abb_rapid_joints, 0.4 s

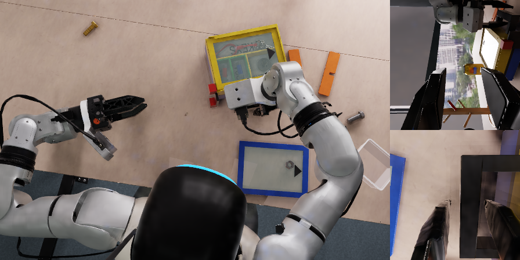R joints -89 -37 88 26 20 10 69, 306 -51 38, -12 19 -97, 87 49 -2, 34. L joints 22 68 21 -6 38 -65 22, 204 163 171, 53 -85 -1, -2 0 -100, 34. Camera 56 7 920, 17 6 -98, 30 -95 0
T_ROB_R: MoveAbsJ [-89.4,-37.2,87.6,26.0,19.9,9.8,69.4], vmax, fine, tool0;
T_ROB_R: g_MoveTo 34.0;
T_ROB_L: MoveAbsJ [22.3,67.9,20.7,-5.8,38.1,-64.6,22.1], vmax, fine, tool0;
T_ROB_L: g_MoveTo 33.6;

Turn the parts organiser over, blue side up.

T_ROB_R: MoveAbsJ [-89.4,-37.0,87.6,26.4,19.9,9.5,69.5], vmax, fine, tool0;
T_ROB_R: g_MoveTo 0.0;
T_ROB_L: g_MoveTo 34.0;
